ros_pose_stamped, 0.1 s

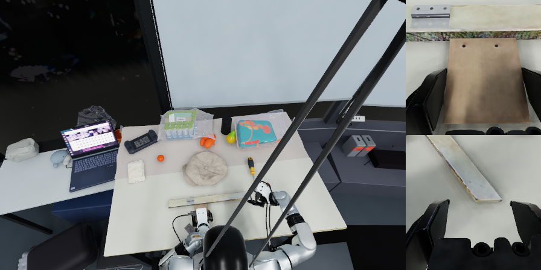R 323 -176 81, 34 66 -67, 88 -47 -1, 59. L 263 76 12, 80 9 -59, 11 -99 0, 67. Camera -58 54 1034, 63 1 -77, 0 -100 -2
right_pose: {position: {x: 0.3228, y: -0.1757, z: 0.0812}, orientation: {x: -0.785, y: -0.467, z: -0.346, w: 0.213}}
right_gripper: {position: 0.0594}
left_pose: {position: {x: 0.2626, y: 0.0761, z: 0.0118}, orientation: {x: -0.891, y: -0.048, z: -0.451, w: 0.023}}
left_gripper: {position: 0.0673}

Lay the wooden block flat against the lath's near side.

right_pose: {position: {x: 0.3226, y: -0.1758, z: 0.0809}, orientation: {x: -0.785, y: -0.468, z: -0.345, w: 0.213}}
right_gripper: {position: 0.0604}
left_pose: {position: {x: 0.2653, y: 0.0780, z: 0.0097}, orientation: {x: -0.891, y: -0.049, z: -0.451, w: 0.027}}
left_gripper: {position: 0.0555}
